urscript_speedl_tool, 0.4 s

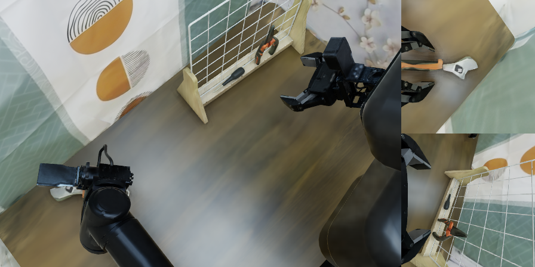R 204 781 396, -73 56 40, 48 0 88, 107. L -268 920 155, -37 93 2, 5 0 100, 60. Camera 944, 0 95 32, 100 0 0

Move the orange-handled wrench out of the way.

speedl(in_tool([0.000, 0.000, 0.000, 0.00, 0.00, 0.00]), a=5) # right
rq_move(0) # right
speedl(in_tool([0.001, 0.001, 0.007, -0.01, 0.01, 0.01]), a=5) # left
rq_move(210) # left
